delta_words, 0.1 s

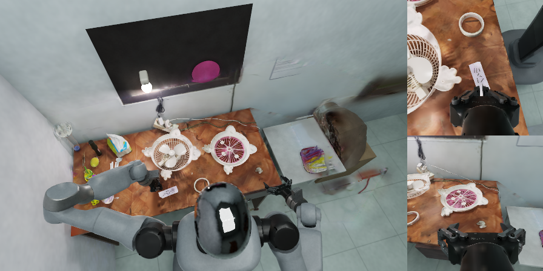R 362 1217 438, -27 58 77, 94 -1 34, 102. L -252 1322 416, 27 96 2, 4 1 -100, 8. Camera 1399, -1 86 51, 100 1 0

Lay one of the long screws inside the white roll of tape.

L right 9 down 18 cw 16 tipleft 8 close 1
